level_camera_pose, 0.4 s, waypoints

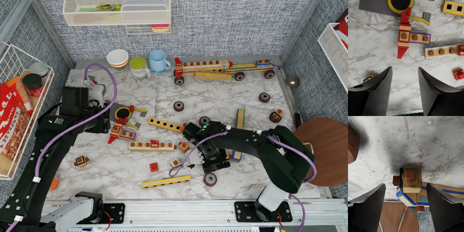R 185 828 317, 26 96 4, -19 1 98, 66. L -270 658 385, 9 77 64, 99 0 -14, 40. Camera 859, -2 84 54, 100 2 0
R546707329526596504481501598066 L432664346509577564599500486040

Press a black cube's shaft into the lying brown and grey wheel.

R546711329525597504481501598065
